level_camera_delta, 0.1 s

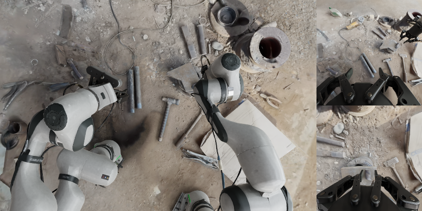R 263 986 212, 0 100 1, 36 1 -93, 42. L -168 778 148, 25 88 40, 88 -3 -48, 89. Camera 1172, 1 100 8, 100 -1 0

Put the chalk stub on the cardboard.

R559499517493510519499
